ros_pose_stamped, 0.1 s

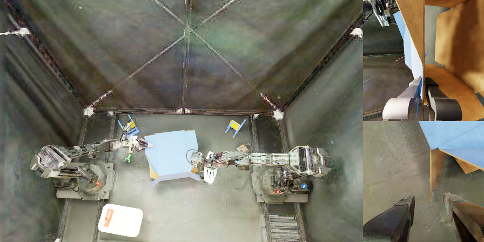R 15 -84 146, -11 41 -91, 95 -22 -22, 27. L 154 171 154, 14 -95 -29, -4 29 -96, 2. Camera -234 23 1239, 44 -1 -90, 2 -100 1
right_pose: {position: {x: 0.0146, y: -0.0841, z: 0.1457}, orientation: {x: -0.775, y: -0.593, z: -0.081, w: 0.202}}
right_gripper: {position: 0.0267}
left_pose: {position: {x: 0.1540, y: 0.1710, z: 0.1543}, orientation: {x: -0.059, y: 0.802, z: -0.592, w: 0.044}}
left_gripper: {position: 0.0024}

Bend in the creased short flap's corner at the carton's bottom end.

right_pose: {position: {x: 0.0153, y: -0.0807, z: 0.1322}, orientation: {x: -0.777, y: -0.591, z: -0.071, w: 0.205}}
right_gripper: {position: 0.0265}
left_pose: {position: {x: 0.1540, y: 0.1710, z: 0.1543}, orientation: {x: -0.060, y: 0.802, z: -0.593, w: 0.044}}
left_gripper: {position: 0.0000}
